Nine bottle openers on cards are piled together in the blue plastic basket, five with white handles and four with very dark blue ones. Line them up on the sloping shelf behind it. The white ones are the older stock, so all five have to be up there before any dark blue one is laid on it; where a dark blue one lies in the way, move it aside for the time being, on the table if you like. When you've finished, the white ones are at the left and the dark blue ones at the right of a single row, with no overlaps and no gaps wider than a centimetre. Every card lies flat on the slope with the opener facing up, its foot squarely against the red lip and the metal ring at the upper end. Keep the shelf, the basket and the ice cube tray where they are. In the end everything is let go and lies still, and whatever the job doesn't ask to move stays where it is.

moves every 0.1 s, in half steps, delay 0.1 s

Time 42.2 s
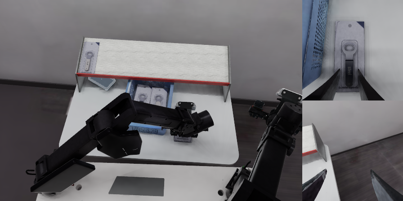C556 R612688366539552576588502453088 L536733369507589546600497491035

L490454502
L483442516501502502500
L468436532502504504500
L458432538502506504500
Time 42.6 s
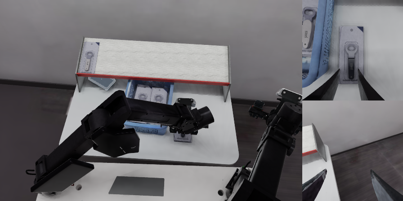C556 R612688366539552576588502453088 L534724370507588546599498490035

L441448546501506502500
L431468546499508503500
L415492551497508503500
L404502556498510501500
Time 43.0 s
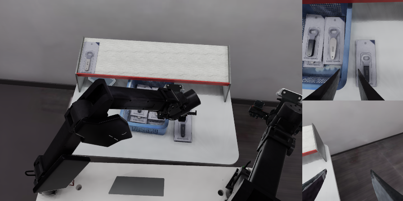C556 R612688366539552576588502453088 L519717379505589546599501488035

L412506552499510498500
L422506550500510496500
L448502536500508496500
L467502525500508496500
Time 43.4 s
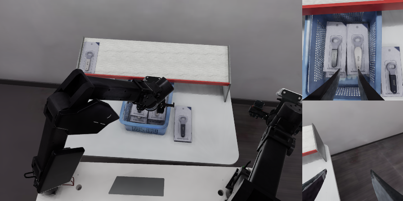C556 R612688366539552576588502453088 L501719389506589545599501486035

L490500513501506497500
L502498504
L506496499
L507496501
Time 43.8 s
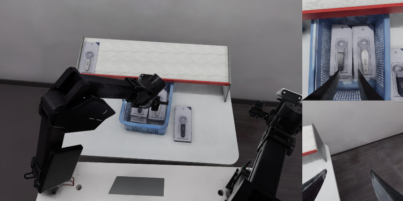C556 R612688366539552576588502453088 L499719390507589546599501484035

L505496502
L505496502
L504498500
L504498500
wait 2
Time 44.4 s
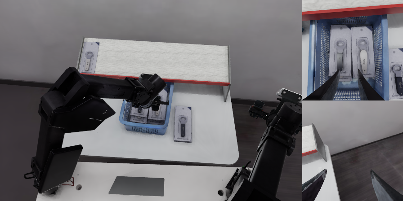C556 R612688366539552576588502453088 L500719390508589546599500483035

hold
L521518502499498498500
L539538504498494496500
L542552501498492496500
L535550500498492496500
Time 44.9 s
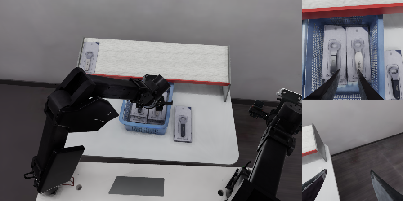C556 R612688366539552576588502453088 L506724391509589545599498484035

L526538504500492496500
L519532504501494497500
L512526503
L507520501
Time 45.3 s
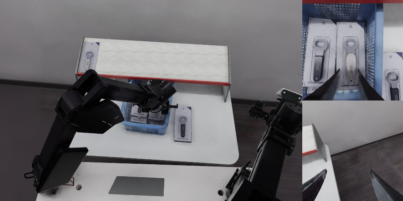C556 R612688366539552576588502453088 L510729391510589545599496487035

L503512501
L500508500
L498506501
L496506500
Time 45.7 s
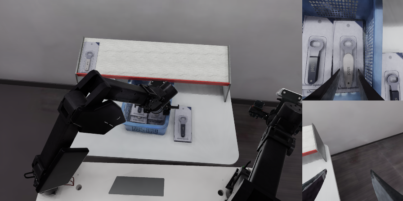C556 R612688366539552576588502453088 L511730391510589545599496487035

L496506500
L497504499
L497504499
hold
hold
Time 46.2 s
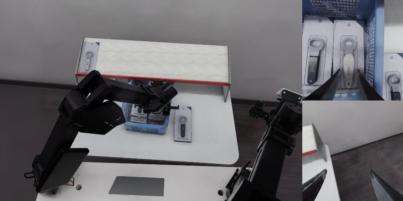C556 R612688366539552576588502453088 L511730391509588546599496488035

hold
L498502501500498500465
L498500501500498500465
L500500500500500500479
L500500500498500501481
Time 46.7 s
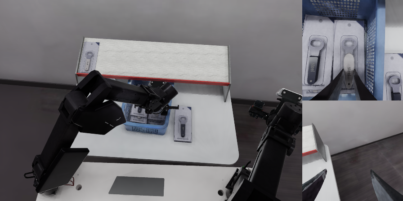C556 R612688366539552576588502453088 L511731391509588546599496488019

L500500500498500501481
L500500500500500500481
L496488495504502500490
L491474491508502499490
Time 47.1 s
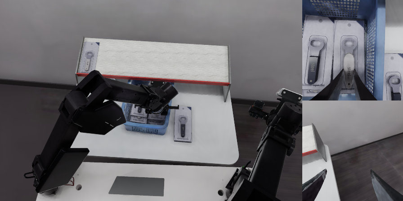C556 R612688366539552576588502453088 L510731391509588546599496488019

L480454480513502499490
L476436480521500497490
L461428487524500496490
L448430490526498495490
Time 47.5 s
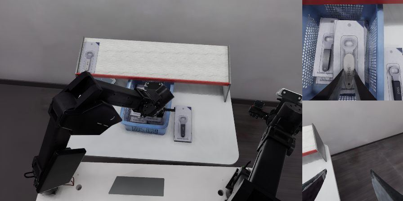C556 R612688366539552576588502453088 L504722386509584553599498487019

L442438513522496495490
L443446534517498495490
L437456565513498494490
L432460583509500496490
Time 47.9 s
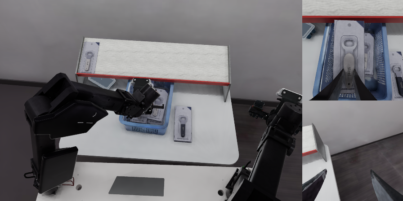C556 R612688366539552576588502453088 L492714390509578562599497489019

L429462597507502495490
L430462603505504496490
L429462610503506497490
L430462614503506497490
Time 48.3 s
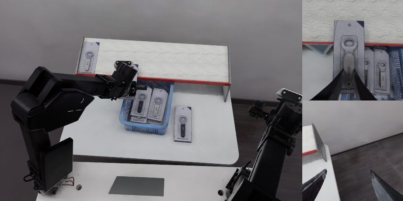C556 R612688366539552576588502453088 L476708410509577563600495491019

L425472612502506499490
L423478608502506499490
L430488594504506498490
L439498580505506498490
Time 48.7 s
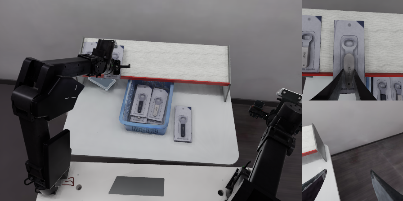C556 R612688366539552576588502453088 L460705431509576564600495492019

L459508551505506498490
L476510535507506497490
L496500519507506495490
L503496512507504495490
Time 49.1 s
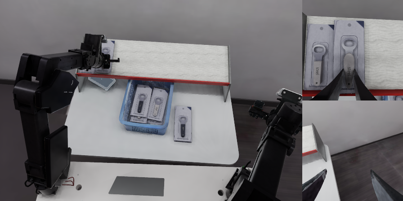C556 R612688366539552576588502453088 L453708437510576564599495491019

L508492508505504498490
L508490508505504498490
L506490508
L505490507
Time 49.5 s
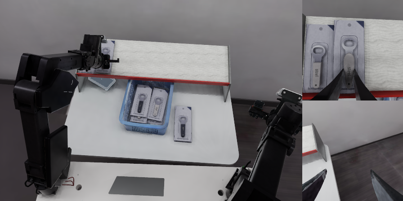C556 R612688366539552576588502453088 L453708437511575565599494490019

L506492504
L503494503
L501496502
hold
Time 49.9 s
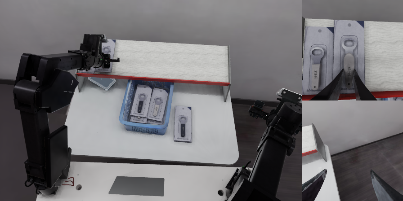C556 R612688366539552576588502453088 L453707438512574566599494489019

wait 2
L497508497
L492516492
L492520492
L497516497
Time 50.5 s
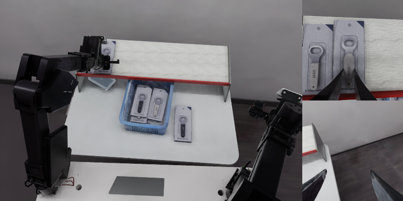C556 R612688366539552576588502453088 L453710437512575566599493489019

L500510500
L500512500
L500512496
L499510492
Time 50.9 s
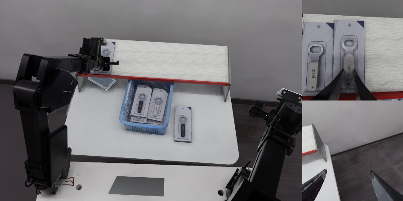C556 R612688366539552576588502453088 L453711437513574567599493489019

L499508494
L498504496
L498504496
L498504496
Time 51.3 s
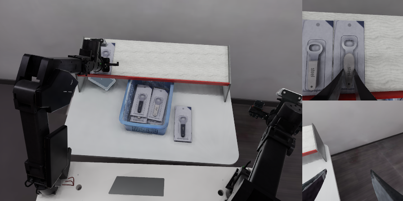C556 R612688366539552576588502453088 L453711436513574567599493489019

L498504496
L498504496
L498504496
L498504496
L499504498
L499504498
L499504498
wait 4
L499502498498500501517
L499502498498500501517
L500502500500500500514
L502498504
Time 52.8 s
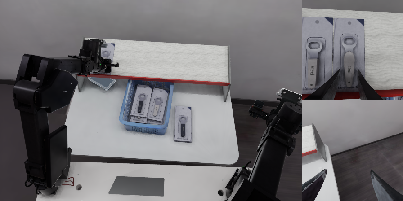C556 R612688366539552576588502453088 L452712436512575565599493489034

L502496504
L500498504
hold
L499486494
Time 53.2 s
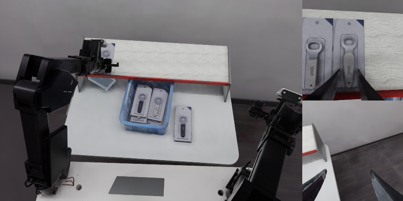C556 R612688366539552576588502453088 L453712436513574566599493489035

L497472484
L514468468499500503500
L533470455495500504500
L561492431489502505500
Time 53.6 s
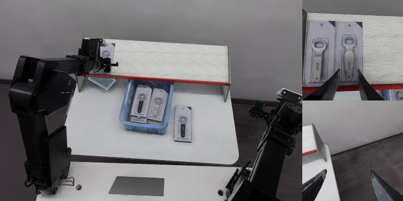C556 R612688366539552576588502453088 L455707431512575566599495488035

L576506416485502506500
L587522409484502507500
L588530408483502505500
L587538409481500506500
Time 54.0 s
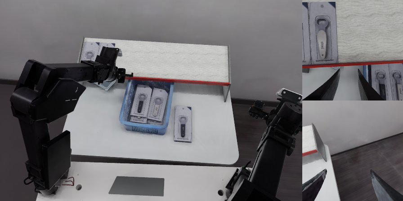C556 R612688366539552576588502453088 L472710415511581558599497484035

L587542409482500508500
L578544415484500507500
L569540423485500506500
L548528446489498505500
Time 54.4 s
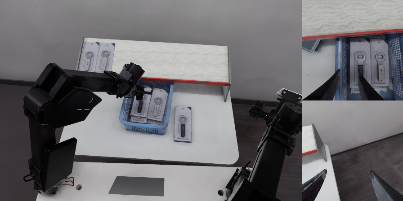C556 R612688366539552576588502453088 L489718399510587548598499481035

L529522463492496506500
L510510483497496503500
L498504495
L494500501
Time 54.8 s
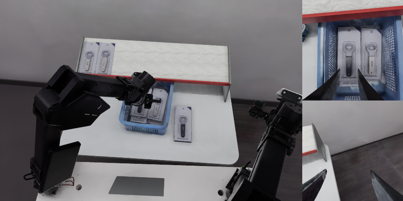C556 R612688366539552576588502453088 L493721394509589546598500482035

L496500500
L496500500
L496500500
hold
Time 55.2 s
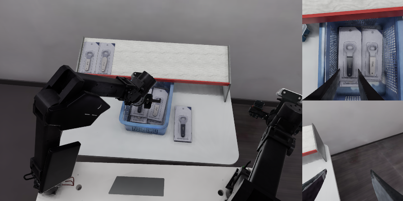C556 R612688366539552576588502453088 L493721394508588546598500483035

hold
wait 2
L499522503
L500544504
L501550506
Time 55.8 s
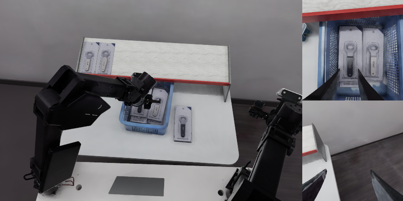C556 R612688366539552576588502453088 L492725394507589546598501483035

L501540508
L504524509
L502518505
L503510503
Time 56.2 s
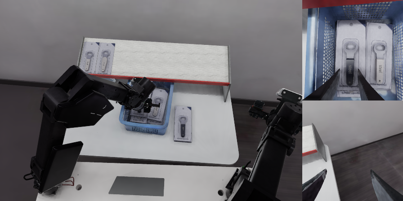C556 R612688366539552576588502453088 L492730395507589546599501484035

L503506501
L502502499
L502502499
hold
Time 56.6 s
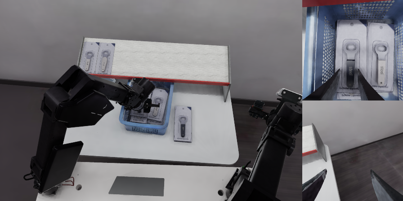C556 R612688366539552576588502453088 L492731395507588546599501484035

L504502500
hold
hold
hold
hold
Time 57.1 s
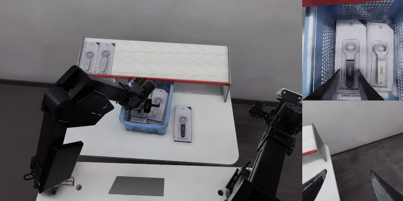C556 R612688366539552576588502453088 L492731395507588546599501483035

hold
L500500500499500498465
L500500500499500498465
L500500500500500500479
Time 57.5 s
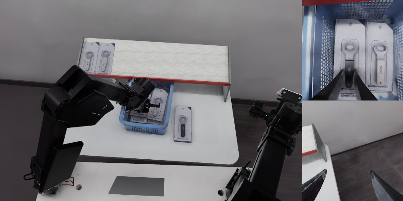C556 R612688366539552576588502453088 L492731395508589546599500483019

L500500500500500500481
L498500501500500500481
L498500501500500500481
L497486493
L496472486
L490448472
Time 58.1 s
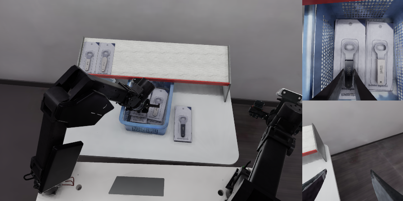C556 R612688366539552576588502453088 L491730394508589545599500483019

L487430460
L476436460
L465448470
L438466475
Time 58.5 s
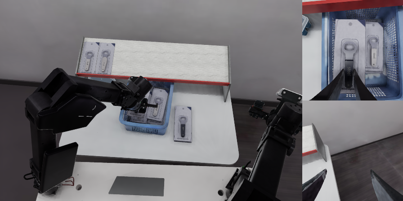C556 R612688366539552576588502453088 L488719387509589545598499481019

L419472479501494502490
L399486484500492500490
L390496483499490498490
L407510487501492497490
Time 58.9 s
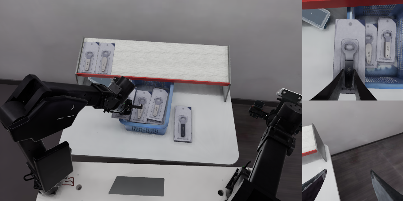C556 R612688366539552576588502453088 L469716382506589544599500487019

L431518491502492499490
L455536492504494498490
L467548490504492498490
L481566491504490498490
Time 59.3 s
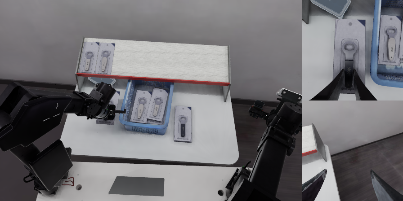C556 R612688366539552576588502453088 L458723379504589545600500492019

L488578492504488500490
L492564497506488499490
L496542502508490499490
L501516508508492499490
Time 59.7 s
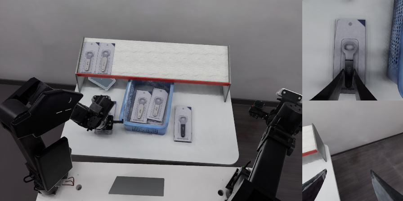C556 R612688366539552576588502453088 L456736376501589545600500497019

L501504506504496500490
L499498507
L498498505
L498498505
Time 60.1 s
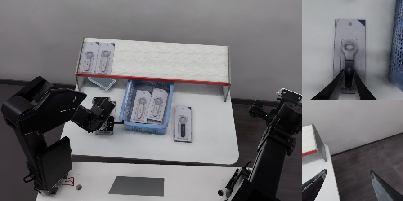C556 R612688366539552576588502453088 L456737377501589546600500498019

L500498504
hold
hold
hold
hold
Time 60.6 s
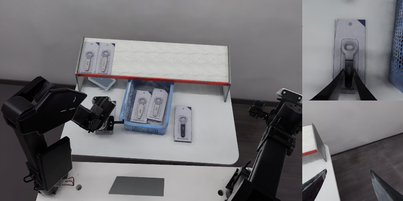C556 R612688366539552576588502453088 L456736377500588547600500499019

L500500500500500500517
L500500500500500500517
L500500500500500500514
hold
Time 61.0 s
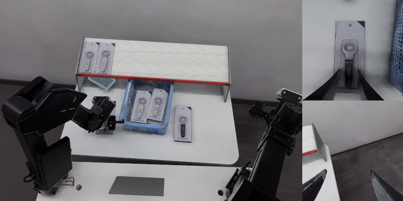C556 R612688366539552576588502453088 L456736378500588547600500499034

hold
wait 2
L499486494
L500470491
L510448502
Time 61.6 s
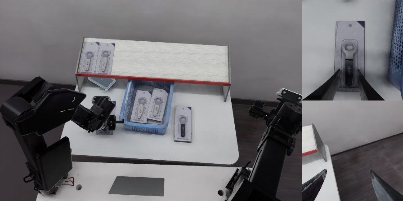C556 R612688366539552576588502453088 L456734377501588547600500499035

L517436514500502500500
L532426523500506500500
L542424525498508501500
L565444524498510501500
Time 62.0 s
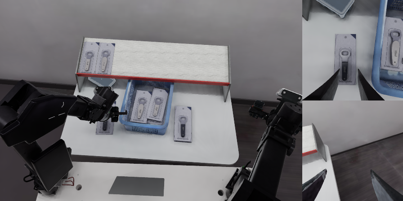C556 R612688366539552576588502453088 L463720382503587548600499497035

L581466519496510502500
L603494520496512502500
L618508524497510503500
L618518524497510503500
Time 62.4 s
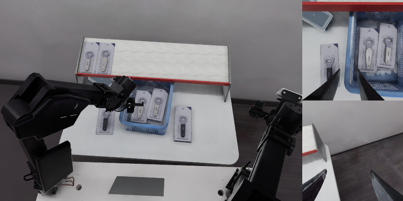C556 R612688366539552576588502453088 L482717387506588547599499488035

L611522523499510503500
L578518518499506503500
L555512511498504501500
L524504505
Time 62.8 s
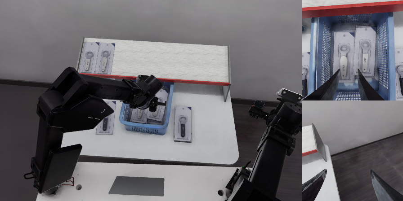C556 R612688366539552576588502453088 L500721391508589546599500483035

L507500501
hold
hold
hold
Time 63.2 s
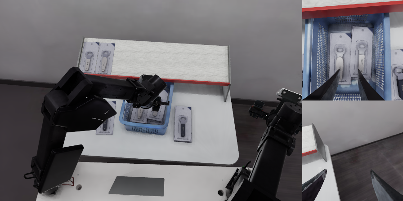C556 R612688366539552576588502453088 L501721391508589545599500483035

L514518502501504502500
L532540503501506502500
L537548503501506502500
L533540505502506499500
L526530508
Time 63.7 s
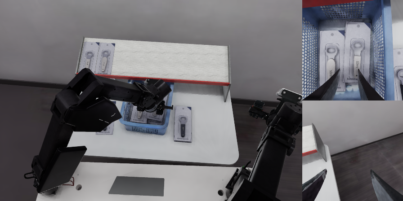C556 R612688366539552576588502453088 L506729391508589545598501481035

L522526505502506499500
L517518503
L512510503
L508502503
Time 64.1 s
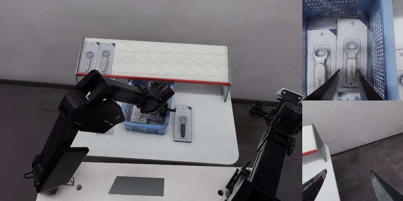C556 R612688366539552576588502453088 L508734392509589545598501479035

L505500502
L504500500
L504500500
hold
L504498500
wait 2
